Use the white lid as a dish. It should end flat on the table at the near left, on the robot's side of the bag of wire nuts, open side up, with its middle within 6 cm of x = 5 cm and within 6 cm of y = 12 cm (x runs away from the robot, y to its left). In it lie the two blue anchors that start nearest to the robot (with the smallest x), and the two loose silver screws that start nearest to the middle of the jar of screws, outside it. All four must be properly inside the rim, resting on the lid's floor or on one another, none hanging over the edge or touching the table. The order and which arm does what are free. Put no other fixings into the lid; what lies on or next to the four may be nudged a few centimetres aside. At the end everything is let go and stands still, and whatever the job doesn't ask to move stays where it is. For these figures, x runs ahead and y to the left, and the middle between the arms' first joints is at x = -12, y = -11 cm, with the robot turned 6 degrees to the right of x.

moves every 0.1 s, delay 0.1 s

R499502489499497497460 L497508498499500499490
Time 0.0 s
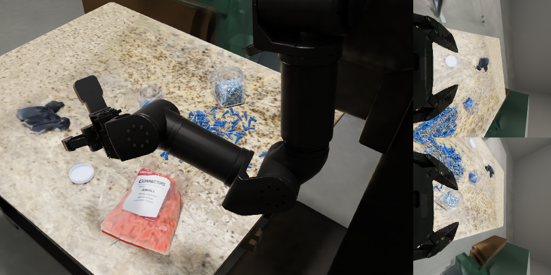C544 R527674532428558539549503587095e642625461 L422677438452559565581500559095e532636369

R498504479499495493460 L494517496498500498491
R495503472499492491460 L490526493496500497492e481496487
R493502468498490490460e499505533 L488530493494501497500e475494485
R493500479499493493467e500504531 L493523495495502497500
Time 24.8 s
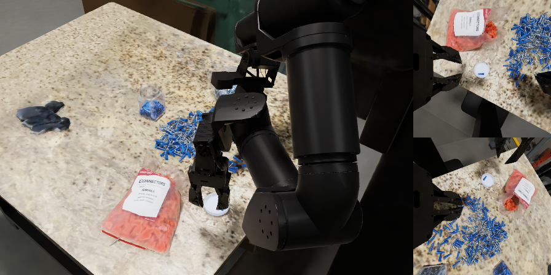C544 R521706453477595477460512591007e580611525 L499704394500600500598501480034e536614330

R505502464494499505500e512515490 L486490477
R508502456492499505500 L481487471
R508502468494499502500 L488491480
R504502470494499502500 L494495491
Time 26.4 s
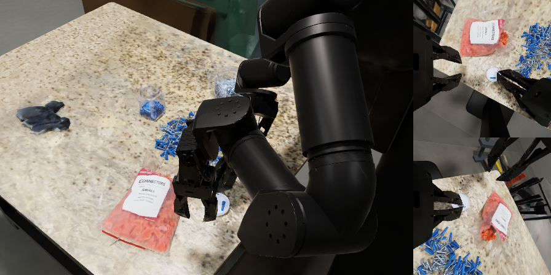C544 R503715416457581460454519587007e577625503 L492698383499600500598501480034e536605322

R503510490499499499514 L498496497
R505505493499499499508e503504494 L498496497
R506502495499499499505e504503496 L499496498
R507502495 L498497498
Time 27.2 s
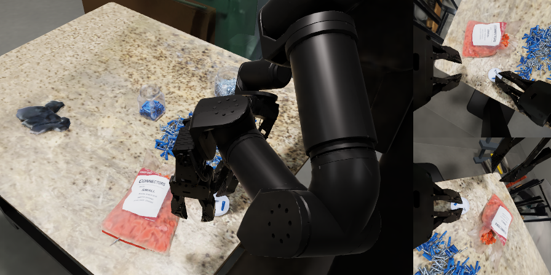C544 R506710415457581459454519587032e579626504 L491695381500600500598501480034e536603321

R519485508499499499533 L499498499
R513489506499500499515 L499498499
R512492506500500499505e512500507 L499498499
R511493504e512501506 L499498499
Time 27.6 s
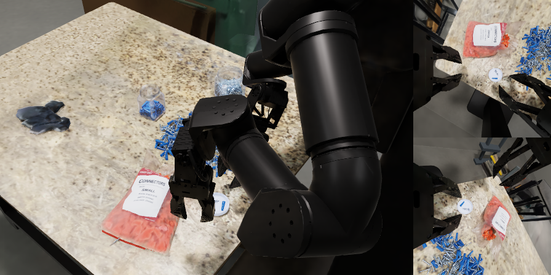C544 R510706418458581459454519586056e583625508 L491695381499600500598501480034e536602321

R512495502
R511496501
R510497501 L500499500
R509497501
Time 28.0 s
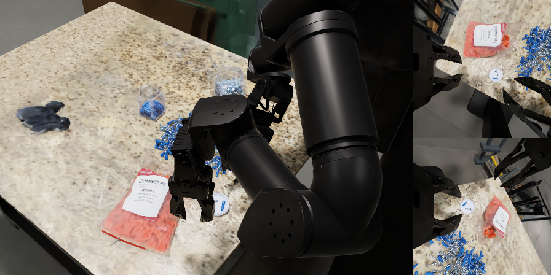C544 R513703419458581459454519587056e586625510 L491694381499600500598501480034e536602321

R509497501 L499499499
R509497501
R507498499
R505500498
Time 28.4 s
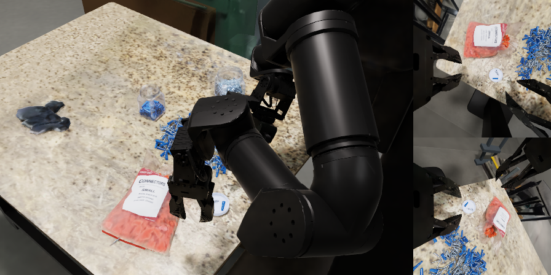C544 R515702420458581459454519587056e587624511 L491694380500600500598501480034e536602320

R504501498
R504501498
R504501498
R503501498
R502500498
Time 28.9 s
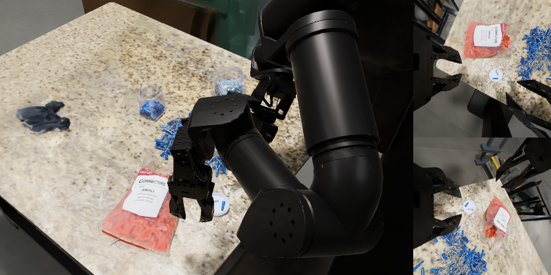C544 R515702420458581459454520586056e588624511 L491694380499600500598501480034e536602320

hold
hold
hold
R501500510 L505502509500504499495
R502500520502501499500 L510505519500509499495
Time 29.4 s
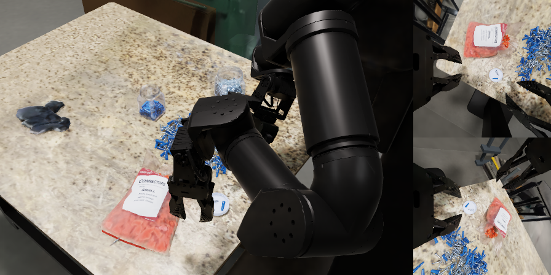C544 R517702421459581459454521586056e588623514 L491694383500600500597500476032e534603321

R502502533504502498500 L514507526501513499494
R501500537504501498500 L516508526501514498494
R501501534504501498500 L513507521501512498494
R500500534505501498500 L510506519501511499495
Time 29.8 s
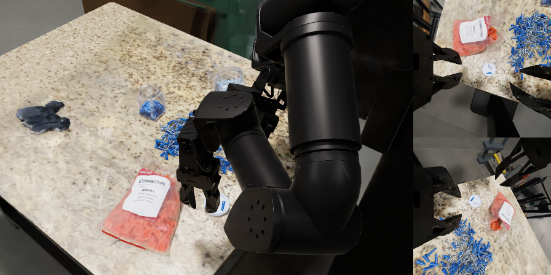C544 R518703432461584463456518588056e590621518 L496697391502600501592499461026e530605323

R501501537505502497500 L510506520501512499500
R499500538505502498500e508493511 L511506520501512499500
R501501538505502498500e509493510 L510505519501512499500
R503501537505502497500 L511506519501513498500
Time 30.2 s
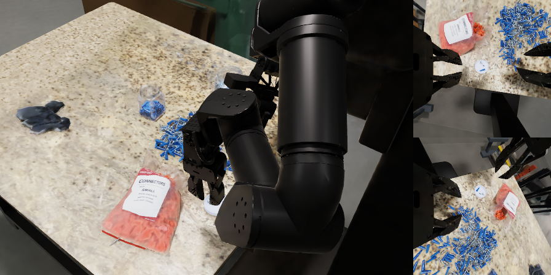C544 R519703446463588469458514590056e592617523 L500699398504600502584498446023e526608325

R503501536505502496500 L509505518501512499500
R499499537506502497500 L509505517501512500500
R500500539506502497500 L510506518501513499500
R501501538505502497500 L510505517501512499500
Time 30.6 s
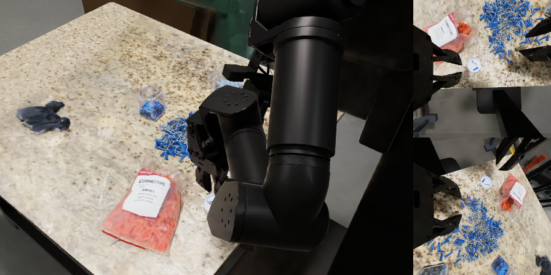C544 R521704460468592476461510592056e594614527 L504701405506600503573498431023e522610328

R501501539505502497500 L508505517501512499500
R501501540506502497500e506493507 L510505518501513499500
R500501538506502498500e505495506 L508505517501512499500
R502501535504502498500 L509505518501512499500
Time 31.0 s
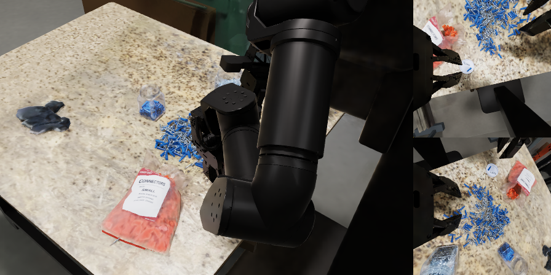C544 R522704475471594484464505593056e595610531 L507702412508600503560498420023e519613332

R504502538504501497500 L510505518501512499500
R501501539505502497500 L509505518501511499500
R501500537505502498500 L510506521501514499500
R502500537504501498500 L512507525501517499500
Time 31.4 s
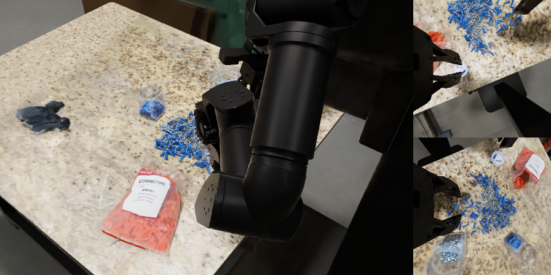C544 R524705488475596489465502594056e597607534 L511704419510599502544498410023e516617337

R501500525503501498500 L514508527501518499500
R499499511 L514508528502518499500
R498499502 L514509529502518498500
R498499502 L515510529501518498500
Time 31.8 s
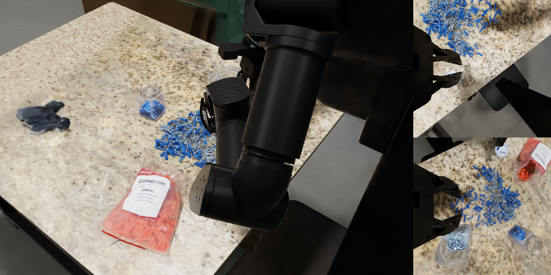C544 R525705494477597491466500594056e597605535 L517708430513599501519499402023e513623346

R498499501e502503498 L515511529501516499500
L513511525501513499500
R500501498 L510510520501511500500
R501501499 L507506513501507500500
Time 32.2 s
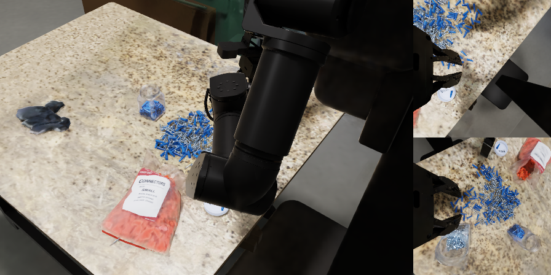C544 R524705494477597492466500594056e597605535 L522712439515599499499500400023e512628355

L507505511500503500500
L506506510
L507505509500502500500
L505505507
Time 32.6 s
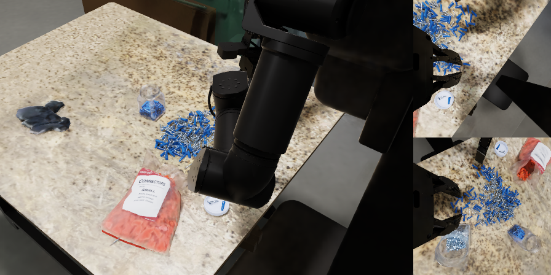C544 R524705494477597492466500594056e597605535 L524714443515599499496500400023e512630360

L505504507
L505504507
L505504506
L504504506
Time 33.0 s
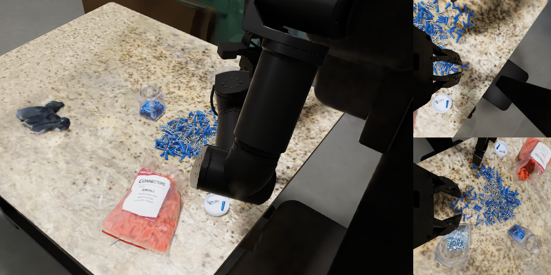C544 R524705494477597492466500594056e597605535 L526715445515599499496500400023e513631362

L503503505
L502501503e495499502
Le494498501
hold
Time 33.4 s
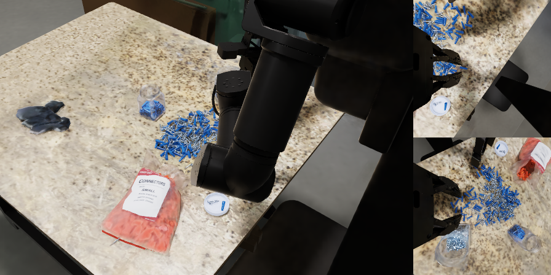C544 R524705494477597492466500594056e597605535 L526716446515599499496499400023e513631363

hold
hold
hold
hold
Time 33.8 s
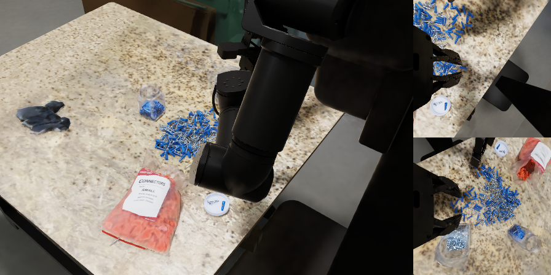C544 R524705494477597492466500594056e597605535 L527716446515599499495500400023e512631364

hold
hold
L502506501501501500500
L504512502
L503513500
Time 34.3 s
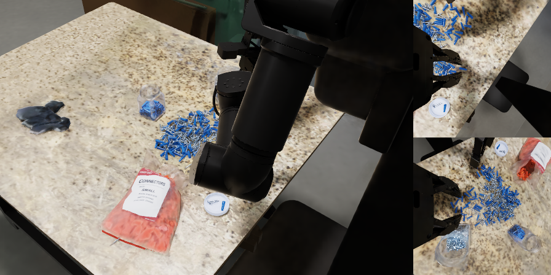C544 R524705494477597492466500594056e597605535 L527718447515599500495501400023e512631364

L502510500
L500506499
L500504499
L500502500
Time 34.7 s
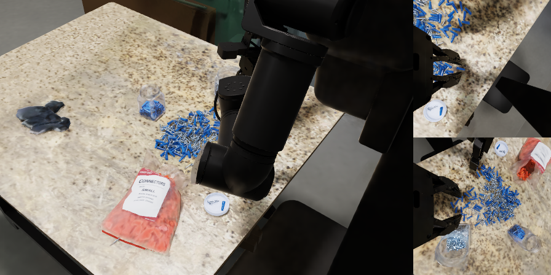C544 R524705494477597492466500594056e597605535 L528721447515599500495501400023e513632365

L500501500
L500501500500500500495
L500501500500500500495
L500501500500500500494
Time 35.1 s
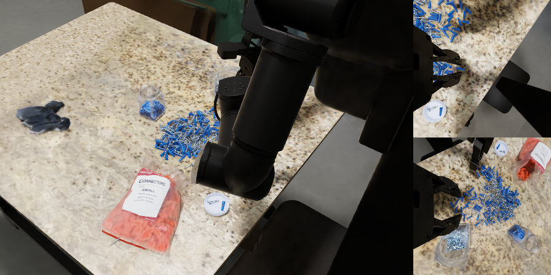C544 R524705494477597492466500594056e597605535 L528721447515599500495501400020e513632365

L500500500500500500494
L500500500500500500494
L500500500500500500494
L500500500500500500495
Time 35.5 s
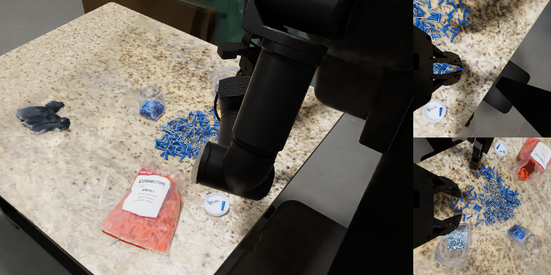C544 R524705494477597492466500594056e597605535 L528721447515599500495501400013e513632365

L500500500500500500495
L500500500500500500495
L500500500500500500495
L500500500500500500495
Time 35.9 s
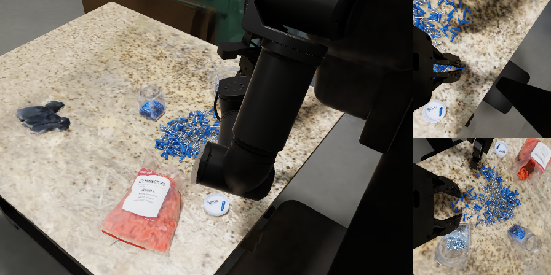C544 R524705494477597492466500594056e597605535 L528721447515599500495501400006e513632365

L500500500500500500495
L500500500500500500495
L499492498500500500507
L497483496
L496478492
L494477490
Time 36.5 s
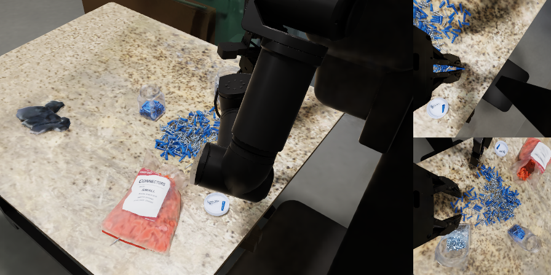C544 R524705494477597492466500594056e597605535 L527716445515599500494501400006e512631363

L496487493
L498496498
hold
hold
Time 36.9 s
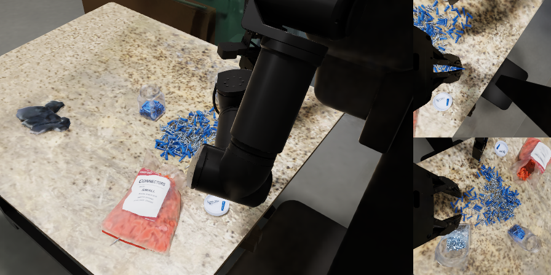C544 R524705494477597492466500594056e597605535 L527713443515599500494501400006e510629359

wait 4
L494499492
L489498485
L483498477
L481498473
L485499479
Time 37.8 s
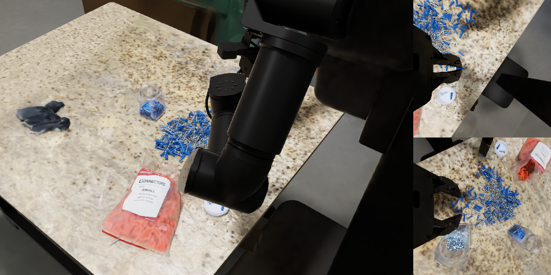C544 R524705494477597492466500594056e597605535 L521712435515599500495501400006e507625353

L485500479499499500500
L483500475
L480501474
L482503474500499501500
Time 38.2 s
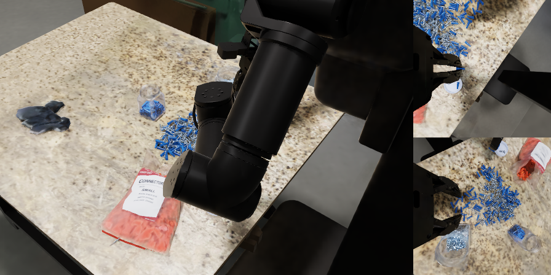C544 R524705494477597492466500594056e597605535 L513712424515599500496500400006e503617344

L481506472
L483506473
L484509476
L485513477
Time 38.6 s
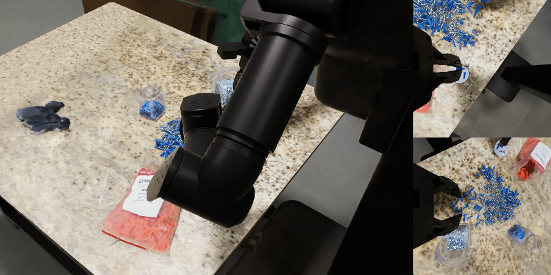C544 R524705494477597492466500594056e597605535 L506715415515599500497501400006e500611339

L487513481
L492511488
L497507495500500499514
L499504498500500500510
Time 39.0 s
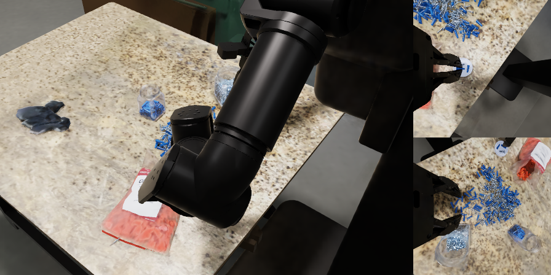C544 R524705494477597492466500594056e597605535 L504719410515599500497500400008e499609338

L499501500500500500507
hold
L500487501500500500540
L499475501500500500540
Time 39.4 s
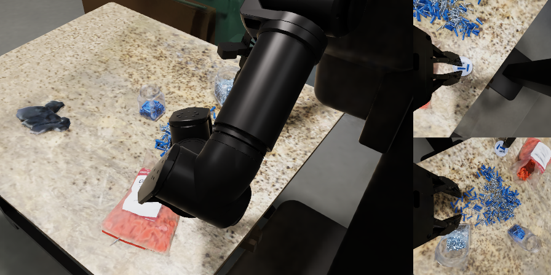C544 R524705494477597492466500594056e597605535 L504717410515599499497500400025e498607337

L499466501501500500532
L500462500501500500514
L500477500500500501505
L500494501
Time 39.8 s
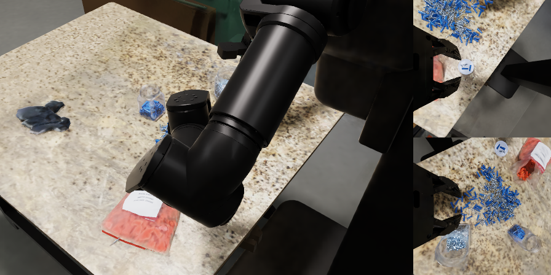C544 R524705494477597492466500594056e597605535 L503704410515599500497500400056e495602334

hold
hold
hold
hold
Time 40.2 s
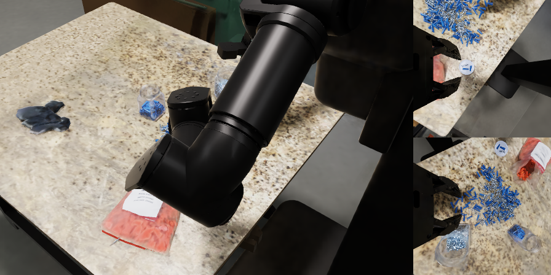C544 R524705494477597492466500594056e597605535 L503704411515599500498500400056e495601334

hold
hold
hold
hold
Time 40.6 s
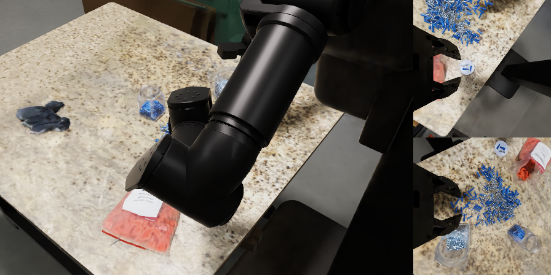C544 R524705494477597492466500594056e597605535 L503704411515599500498500400056e495601334

hold
hold
hold
hold
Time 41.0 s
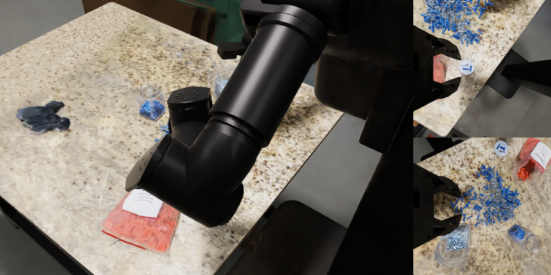C544 R524705494477597492466500594056e597605535 L503704411515599500498500400056e495601334

hold
hold
hold
hold
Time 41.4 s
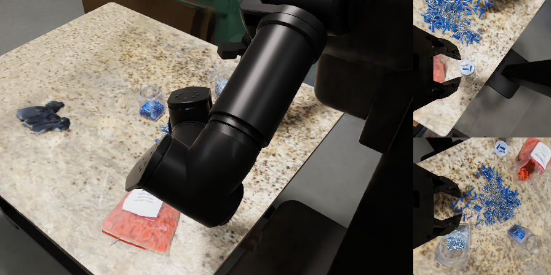C544 R524705494477597492466500594056e597605535 L503704411515599500498500400056e495601334

done
